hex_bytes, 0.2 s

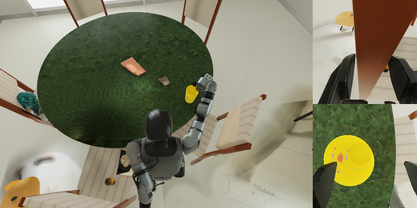R 270 851 570, 15 92 37, 75 14 -65, 81. L -248 987 -131, -89 41 18, 16 -8 98, 40. Camera 1029, -2 88 48, 100 2 0

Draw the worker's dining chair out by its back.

8008008008008008000007C480A78983D7B97E8FFF
